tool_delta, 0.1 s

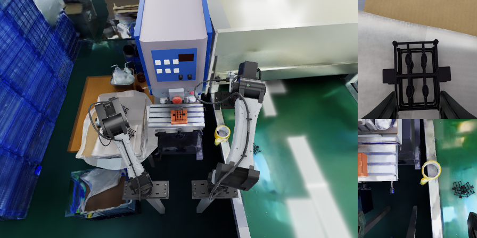R 199 629 455, 0 89 46, 100 0 0, 98. L -416 993 528, -52 85 -6, -16 -3 99, 40. Camera 1106, -1 85 52, 100 1 0

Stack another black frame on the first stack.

R500500500 L498501500500500500493
